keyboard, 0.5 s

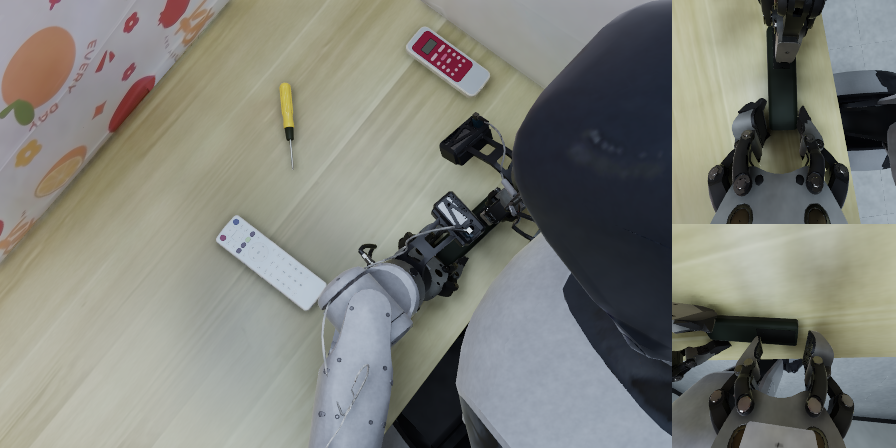R 240 1177 300, -14 99 2, 73 9 68, 59. L 163 1187 234, 52 71 47, 67 0 -75, 39. Camera 1206, 0 97 22, 100 0 0

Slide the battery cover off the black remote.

R> a1 f3 s1 L> x17
